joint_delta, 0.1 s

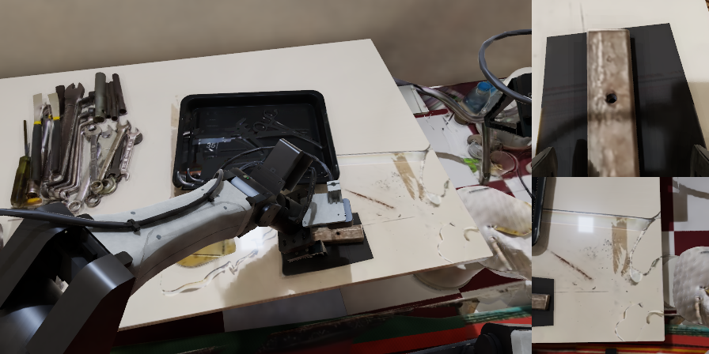R joints -13 76 98 -84 -6 -11, 272 -361 306, 48 0 -88, 0 -100 -1, 98. L joints -50 123 85 -23 29 39, 259 -118 39, -10 -64 -76, -99 13 2, 73. Camera 48 28 614, 52 -10 -85, -18 -98 1

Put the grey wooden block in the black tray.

L495516497520481481499
